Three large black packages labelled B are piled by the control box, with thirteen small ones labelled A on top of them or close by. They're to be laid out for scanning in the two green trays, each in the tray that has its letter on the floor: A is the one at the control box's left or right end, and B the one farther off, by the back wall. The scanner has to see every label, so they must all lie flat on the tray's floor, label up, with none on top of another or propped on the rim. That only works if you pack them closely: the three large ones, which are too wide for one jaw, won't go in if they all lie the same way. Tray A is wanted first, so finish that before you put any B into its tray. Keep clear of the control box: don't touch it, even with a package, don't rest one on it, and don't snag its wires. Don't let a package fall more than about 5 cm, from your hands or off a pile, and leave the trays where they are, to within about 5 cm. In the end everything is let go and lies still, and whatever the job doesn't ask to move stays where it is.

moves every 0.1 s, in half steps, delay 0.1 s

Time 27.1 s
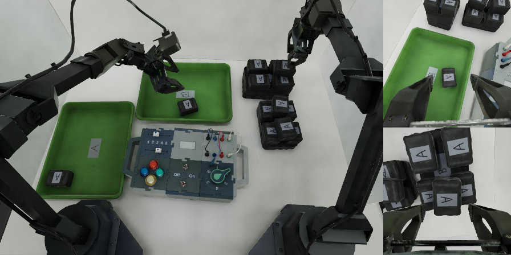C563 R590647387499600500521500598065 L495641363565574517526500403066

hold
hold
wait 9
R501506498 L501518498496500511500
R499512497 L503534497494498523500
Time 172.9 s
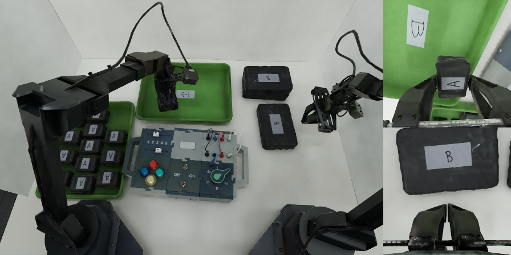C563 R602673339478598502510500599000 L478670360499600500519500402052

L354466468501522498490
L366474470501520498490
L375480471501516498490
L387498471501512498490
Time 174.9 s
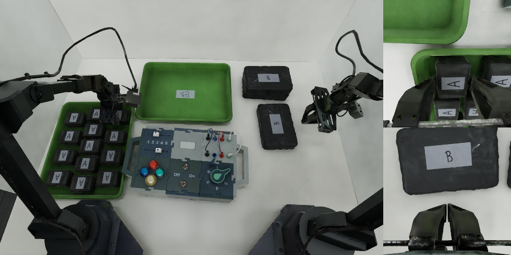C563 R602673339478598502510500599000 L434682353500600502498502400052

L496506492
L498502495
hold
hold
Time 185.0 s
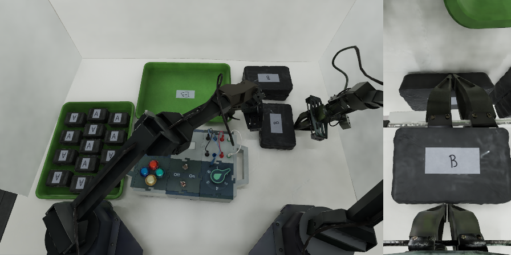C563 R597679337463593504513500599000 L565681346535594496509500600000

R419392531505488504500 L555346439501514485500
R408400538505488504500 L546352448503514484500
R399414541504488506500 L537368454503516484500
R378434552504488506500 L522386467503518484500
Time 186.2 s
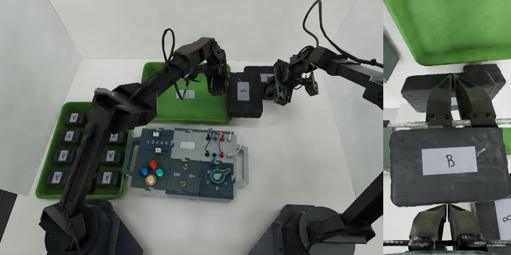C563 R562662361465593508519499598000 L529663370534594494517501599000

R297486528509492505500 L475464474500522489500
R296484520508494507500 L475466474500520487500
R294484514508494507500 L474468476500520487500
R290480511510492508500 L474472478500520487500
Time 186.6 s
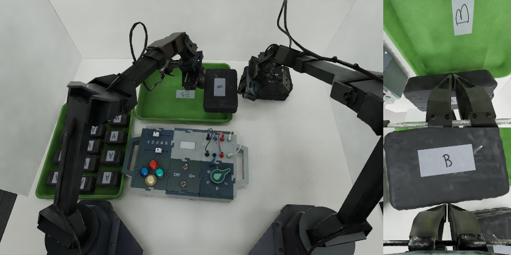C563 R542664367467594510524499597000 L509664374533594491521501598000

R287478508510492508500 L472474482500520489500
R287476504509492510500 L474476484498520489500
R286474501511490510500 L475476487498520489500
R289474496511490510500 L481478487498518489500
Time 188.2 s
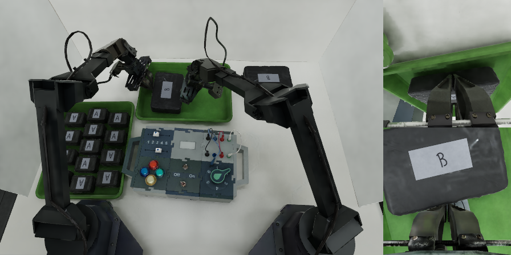C563 R497684378468594514531496595000 L464681384533594489528501596000

R396468459507486511500 L587506469494514492500
R396468457507486511500 L589500470497514490500
R396468457507486511500 L588498472497514490500
R396468457507486511500 L591496470497514490500
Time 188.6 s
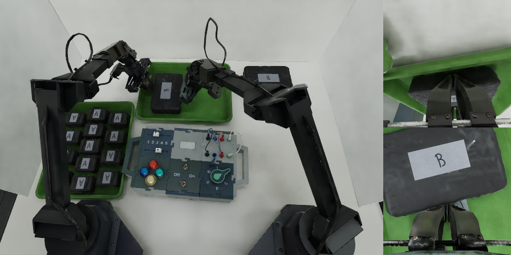C563 R496684378468593515531496595000 L464682384533594489528501596000

R397466455507486511500 L591496470496514492500
R397466455507486511500 L592496469494514492500
R397466455505484510500 L592496469494514492500
R397466455505484510500 L592496469494514492500
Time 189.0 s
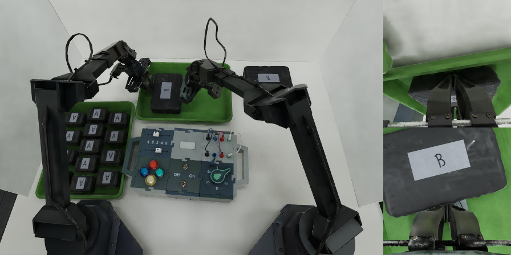C563 R496684378467593515531496595000 L463682384533594489528501596000

R397466455505486510500 L591496470496514492500
R429476467504490508500 L560498481498510495500
R461488478501494503500 L529502491499504497500
R484496486501496503500 L512500496
R505498493500500500500 L496500501500500500500
R504494499500486500540
R501484509500470500540 L500498500
R502482518499464502540 L500482500
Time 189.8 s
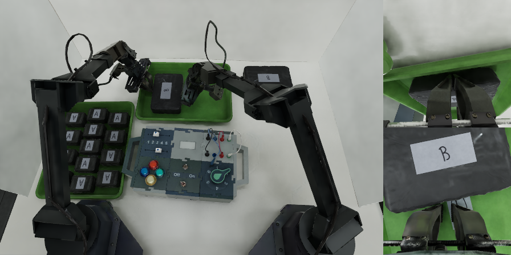C563 R498687377468594512525497597021 L463682384533594489528501596000

R500480523499462502535 L500466500
R497480520501476503522 L499444502
R495478515503490503509 L499426504
R485476512 L497412508
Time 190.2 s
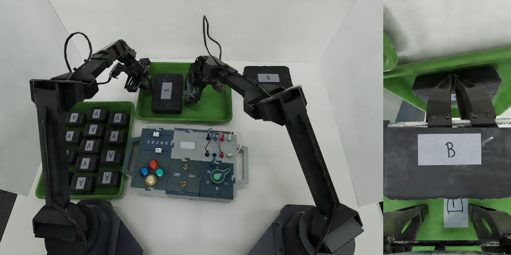C563 R499687379466594503507499600065 L463680383533593486529504596000

R475478510 L497408508
R460478511 L495418507
R448478509 L495428507
R439478504 L495448507
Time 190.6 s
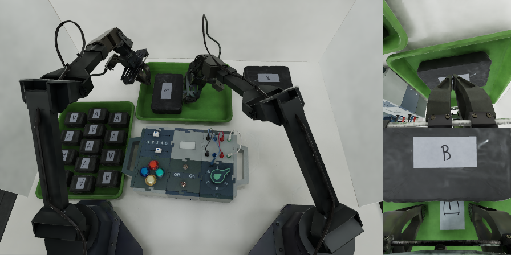C563 R498687380466594504507499600065 L463669383534593487529503596000

R434478500 L495464507
R435476498 L495474507
R441478494 L495476507
R453478494 L495476507
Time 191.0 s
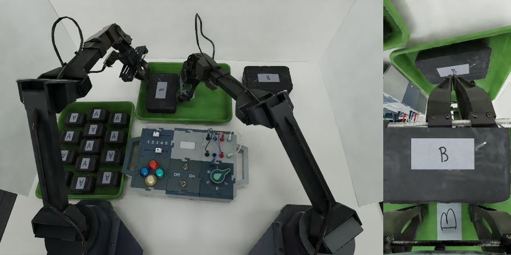C563 R492687382466594504508499600065 L463666383534593487529503596000

R464478494 L496478505
R479478495 L496480505
R489478494 L497488503
R492458493 L497496501
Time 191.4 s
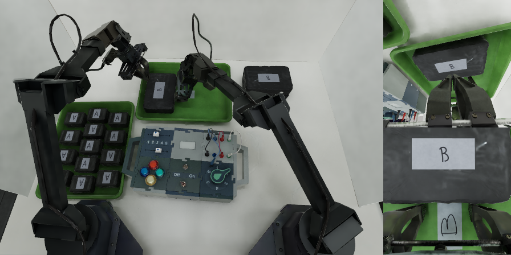C563 R490687382466594504507498600065 L463664384534593488529502596000

R496436494
R529422497504498499460
R561410502506498500460
R609410511506500500460
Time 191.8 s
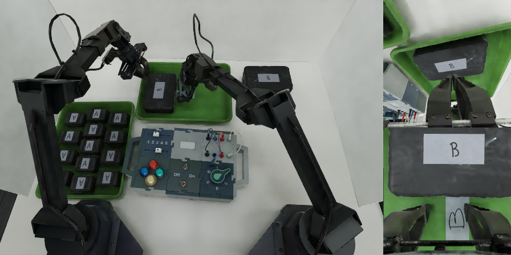C563 R494684378467594501505501600042 L463664384533594488529501596000

R643422514507504498468
R661430512506506496480 L522502499
R660432509505504493500 L545502499503498499500
R655436506503502491500 L585504498509498499500
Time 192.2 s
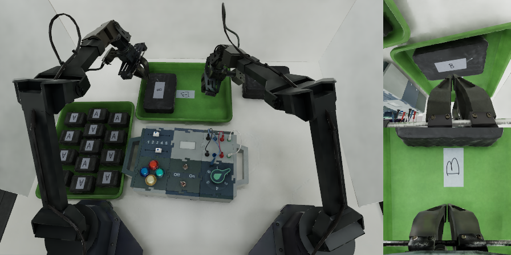C563 R519677378470595501507501600000 L464663384533594489528502596000

R654440503503502491500 L620506496513496498500
R656446502503502491500 L643508491518496496500
R660448503503504491500 L646512490520494497500
R662456504504504489500 L641512490523492495500
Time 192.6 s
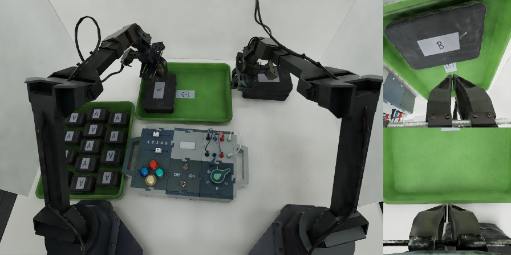C563 R547672377476597500508502600000 L483663385535594499524492597000

R661460501504502489500 L641512492525490496500
R654466503504502489500 L638512493525490496500
R654472503503504491500 L641512492525490496500
R637476503503504491500 L636516493523492495500
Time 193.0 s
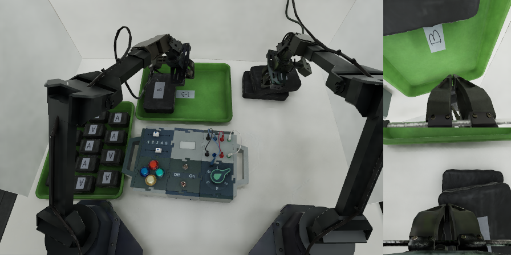C563 R578670376482598499510502599000 L511663385538591518514474596000

R619474504503502492500 L636522493522492497500
R601472508505500493500 L623530492517494500500
R590474510506500496500 L615532492515498501500
R573480511506500496500 L593530495510500501500
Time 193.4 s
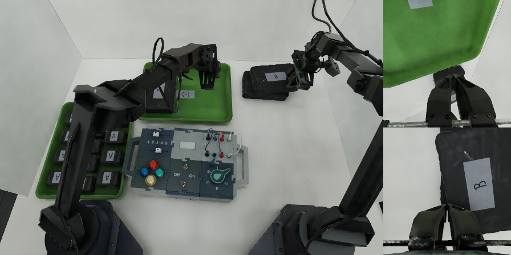C563 R598669375485599499511502599000 L534662384539586532508463592000

R560486510 L578532496506500502500
R540490512 L554536496
R524498510 L535542495
R511494512 L518540496
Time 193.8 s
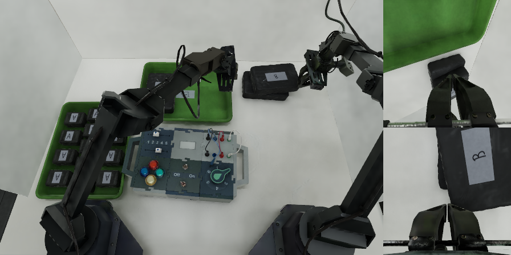C563 R605670374486599499511502599000 L544663384540585535507459591000

R506490513 L508534494
R504484514 L503530492
R504484514 L503528492
R504484514 L503528491
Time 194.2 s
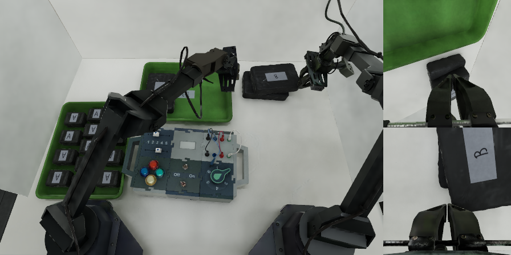C563 R606670374486599499511503599000 L545664385540585535506459591000

R504484514 L503528491
R503486510 L505522493
R502490507 L501516496
R501492504 L501506498
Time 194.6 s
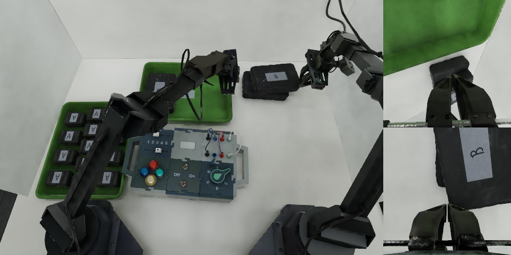C563 R606669375486599500511501599000 L546667384539586534508460592000

R499494502
R499494502
R499494502
R499494502
R500496500
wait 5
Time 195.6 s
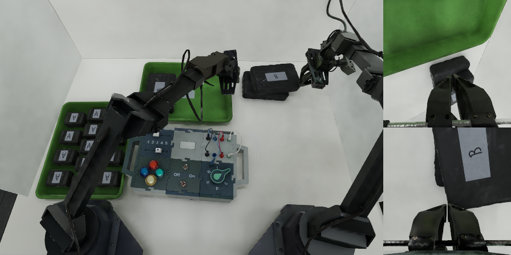C563 R606669376487599501511501599000 L546667384539586534508460591000

hold
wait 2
R501498503500478500500
R504496506503458499500
R509494512508434496500
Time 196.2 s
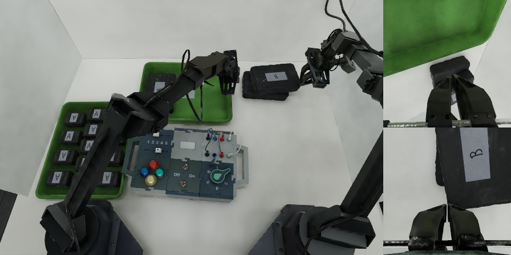C563 R607668376487599501503499600000 L546667384539586534508460591000

R511500512508422496500
R512502513506416496500
R512506513505416498500
R521514512504422501500
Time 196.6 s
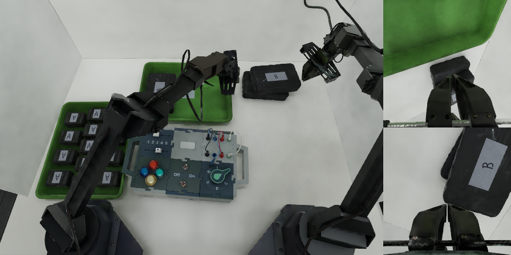C563 R608665379489599502454493589000 L546667384539586534508460591000

R531518513505430504500
R538522513504440506500 L503506499500498500500
R540524512502448505500 L507510498502494501500
R527538507501468504500 L511516498502490501500
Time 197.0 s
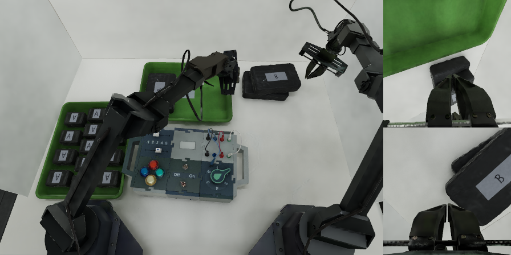C563 R613665382488599501420490559000 L546667384539586535507460591000

R514550503499484504500 L515526493500490500500
R504556501499494502500 L515528493500490500500
R497556501 L514524496502488501500
R484546498499502504500 L513522498502488501500
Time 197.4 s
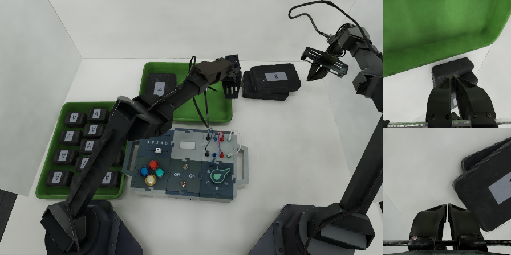C563 R615671383488599502414488550000 L548672382536586537501460592000

R468538495496504505500 L515520499503490499500
R451528495495508507500 L514520503503492499500
R436524495494510506500 L513522505
R439520498494514506500 L509522505
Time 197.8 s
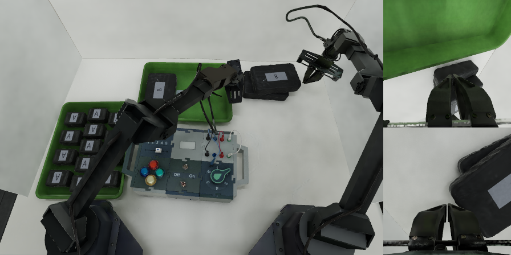C563 R612674383486599501417487554000 L550675382534586539497459591000

R449512501495518507500 L509522505
R464516500494538506500 L509522505
R477520500489556507500 L509522505
R485526501485570507500 L508520503
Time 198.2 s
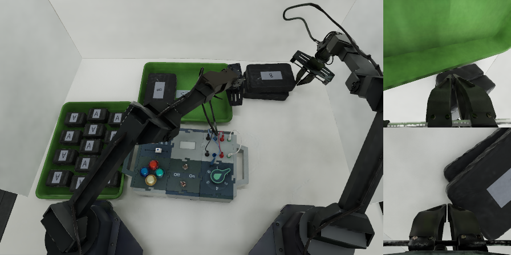C563 R607676383483599501429487569000 L551680382533586539497459591000

R488534498482578509500 L507516505
R486544497480582510500 L507506505
R486548497479580512500 L505500504
R486544497481562510500 L505496504
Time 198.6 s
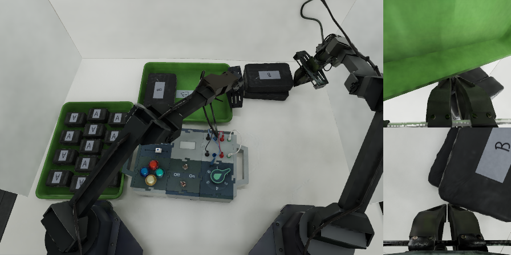C563 R605679382479598500472493596000 L552683382533586539497459591000

R487536500485546507500 L505496504
R490526499490526505500 L503496503
R492522499495510502500 L503496503
R494518498 L501498503
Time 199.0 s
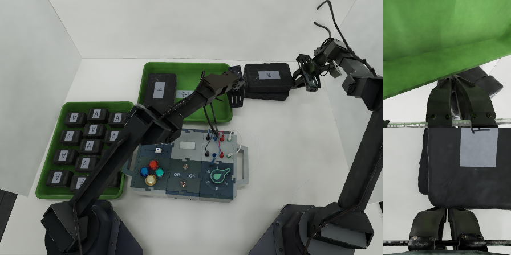C563 R604682382476597500498499600000 L552683382534585540497459591000

R494518498
R494518498
R494518498
R495514496
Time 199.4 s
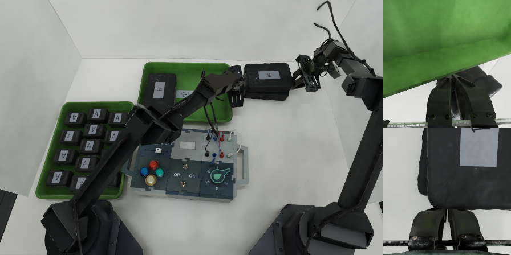C563 R604683382475597499498500600000 L553682382534585540496459591000

R496508499
R496504499
R496502499
hold
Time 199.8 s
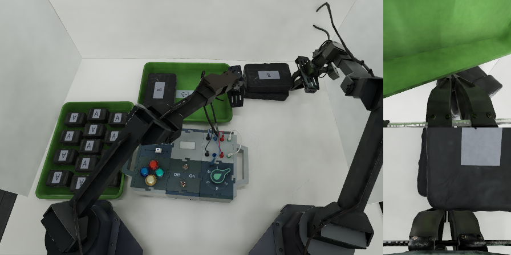C563 R604684382475597499498501600000 L552683382534585540496459591000

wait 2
R492500499499500508500 L504500499
R487500500499500515500 L510498501
R477500500500496517500 L522498493501502498500
R470498502500494519500 L532494486
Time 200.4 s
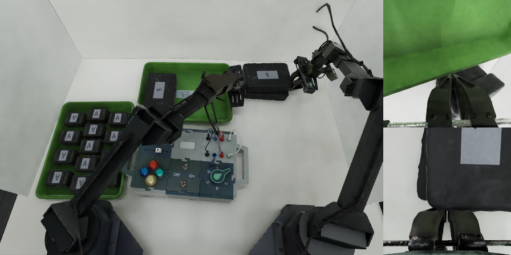C563 R602684382469595499499501600000 L553683383534585540496459591000

R451498502498492516500 L550488471504508495500
R434498502498488512500 L566482456505512493500
R418496503499486510500 L583478440503516491500
R399496503499482510500 L597470428504518489500
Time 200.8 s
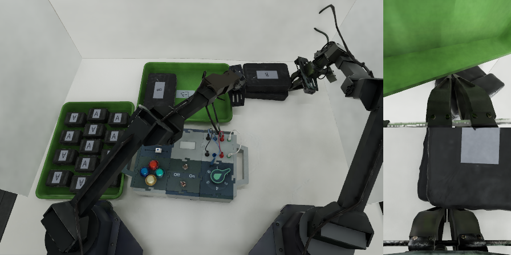C563 R602684382465594498499501600000 L553683384533585541495458591000

R403496493497482509500 L592474420501518490500
R405496486497482509500 L587472416497516490500
R406494473499484510500 L582472404491516490500
R405494462499484510500 L581474391486516491500
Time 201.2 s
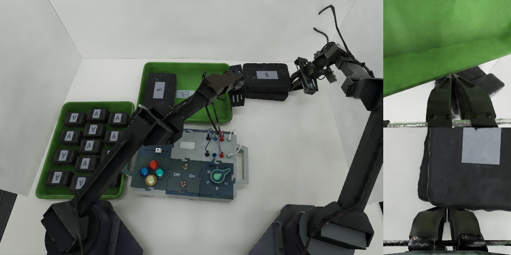C563 R601685381465594498498501600000 L553683383534585540494459591000

R408494453497484509500 L575470382482516490500
R410492447497486509500 L573468375480518491500
R414492444499486508500 L574466373480518491500
R417490446499488508500 L573464377480516491500
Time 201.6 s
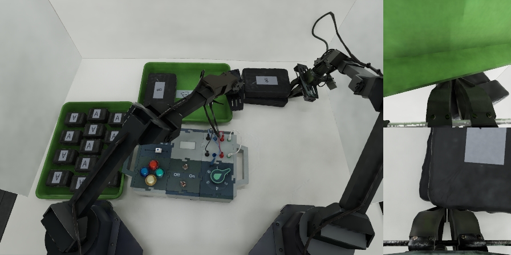C563 R599685373465594497497502600000 L552684376534589530494470595000

R421488453499488508500 L571464381482516491500
R426488457499488508500 L574460386484516490500
R428488462499488508500 L574460392487516489500
R429488467499490508500 L574460397489516490500
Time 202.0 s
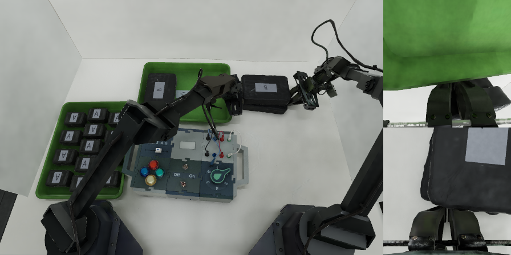C563 R598685364465594496497503600000 L550685369534592520494481598000

R432488476499490508500 L576458404491516490500
R434486483501490509500 L577460408493516491500
R436488490499490508500 L579460415497516490500
R436488495499490508500 L580460422500516489500
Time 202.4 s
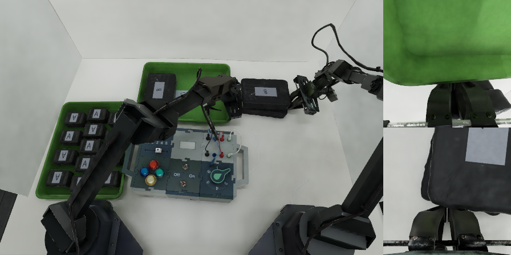C563 R597686360465593496497503600000 L549685365534593515493487599000

R437488497499490508500 L580458424501516490500
R439486500499490508500 L581458427501516490500
R439488500499490508500 L581458427501516490500
R437488497499490508500 L580458429501516490500
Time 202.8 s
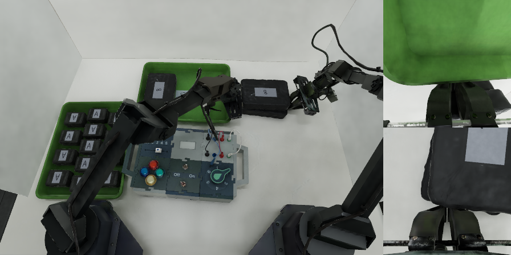C563 R597686360465593496497503600000 L549685364534593514493487599000

R437490497499490508500 L580458429501516490500
R437488497499490508500 L580458429501516490500
R460492499501494504500 L556470448501510492500
R483494500501496503500 L533480467499506496500
R493494502501498503500 L517486481501504498500
R504496499500500500500 L502494494500500500500
R504486501500502500500 L499480497503504499500
R505476504502504501500 L496472499506508500500
R509464510504506501500 L490458505509510499500
R512452515506508500500 L487446512511510498500
R510452525509510499500 L491444525513510498500
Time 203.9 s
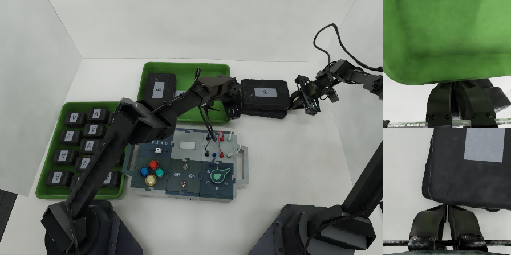C563 R597683360464593497499503600000 L548683364535592516498484599000

R510456533509512499500 L493450538513510498500
R508464537509510499500 L494458547513510498500
R508468539509510499500 L497460552514508496500
R505474534507508498500 L495472545511506498500
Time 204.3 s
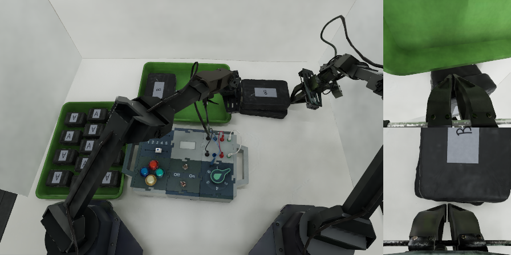C563 R598679364464593502505500600000 L548677368536591520504477597000

R505478527506506500500 L493488532506504500500
R503486516 L493498519
R504490508 L492502512
R504492506 L493502508
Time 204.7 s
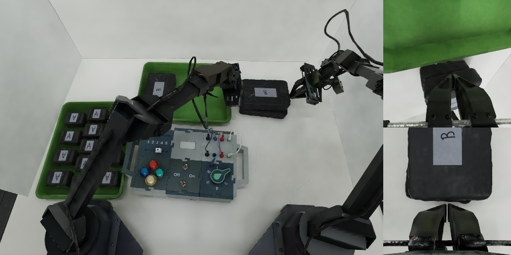C563 R598677368464593505508498600000 L549674373538590522506474596000

R505492504 L491502507
R505492504 L491500507
R503494503 L492502506
R503494503 L494502504
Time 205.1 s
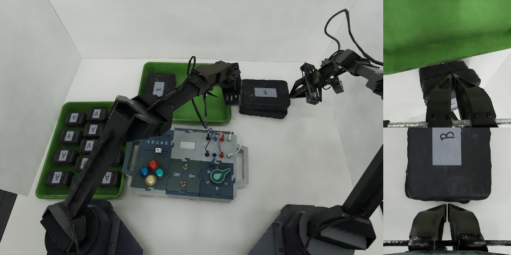C563 R598677368464593505508498600000 L548674374537590522506473596000

R504496501
R504496501
R502496501
R502496501
R502496501
R502496501
R502496501
hold
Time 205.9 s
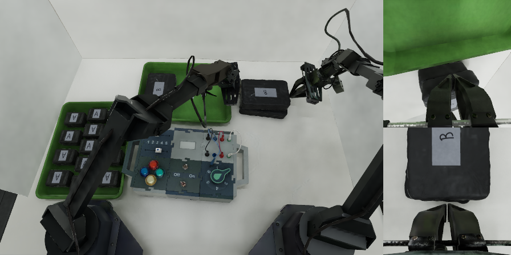C563 R598676368464593506508497600000 L548674374537590522506473596000

hold
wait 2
R496500501 L507500498
R489500500 L515500499
R475500500498496499500 L534494489501502498500
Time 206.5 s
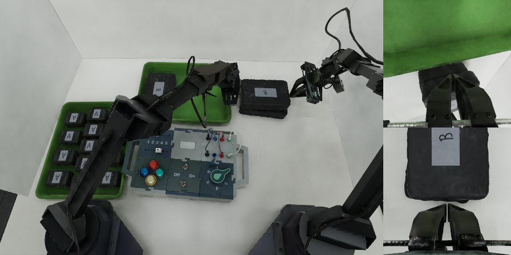C563 R598676369465593506509497600000 L548675374537590522506474596000

R458502498497494501500 L548490477501504496500
R439502498496490505500 L565484459502508494500
R425502497495488507500 L579478443503512491500
R405500494495484509500 L599472424504516489500
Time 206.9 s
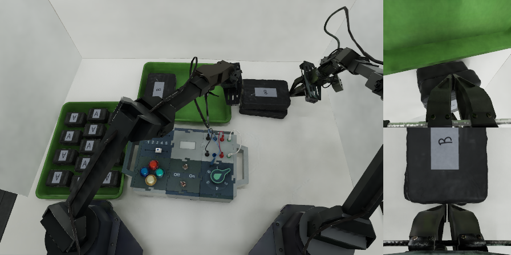C563 R597675369465593506508497600000 L549675374537590523506473596000

R386500494494480511500 L616466405503520486500
R389500495496482511500 L613466406503518486500
R391498498497482509500 L613464408503518486500
R390482500497482509500 L613448408503518486500
R390470500499482510500 L615430409503518484500
